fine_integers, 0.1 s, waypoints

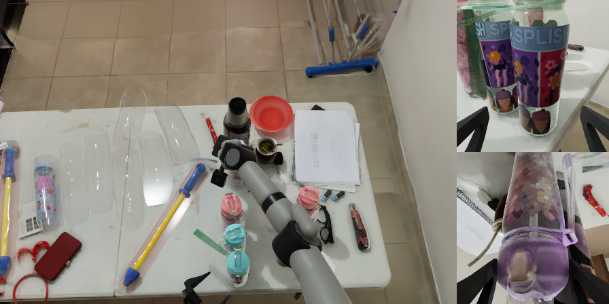R 643 16 223, 45 -22 -87, 45 89 1, 63. L 258 78 93, 66 -75 -7, -75 -66 -1, 87. Camera 20 31 1354, 48 1 -88, 0 -100 -1
64321,1583,22281,6055,25542,-1556,6329,25753,7760,9317,17822,-8174,16731,8686

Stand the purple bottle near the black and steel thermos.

64052,2388,21421,5829,25659,-1445,5291,25737,7743,9300,17717,-8046,16682,8796
